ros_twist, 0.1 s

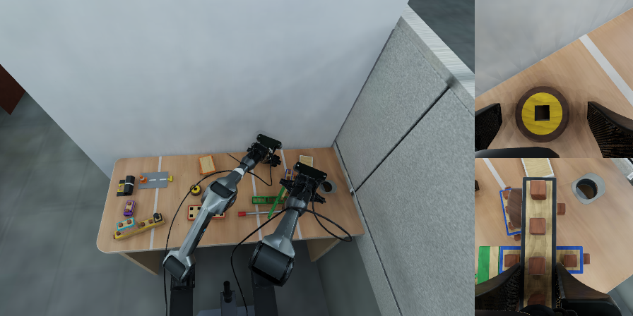R 238 -300 164, 34 -20 -92, -52 -85 0, 31. L 496 -209 23, 43 -25 -87, -49 -87 0, 87. Camera -173 -37 1026, 56 -3 -83, -4 -100 0

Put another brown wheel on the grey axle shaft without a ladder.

right_twist: {linear: {x: 0.000, y: 0.000, z: 0.000}, angular: {x: 0.00, y: 0.00, z: 0.00}}
right_gripper: {position: 0.000}
left_twist: {linear: {x: 0.004, y: -0.003, z: 0.002}, angular: {x: 0.00, y: 0.00, z: 0.00}}
left_gripper: {position: 0.088}
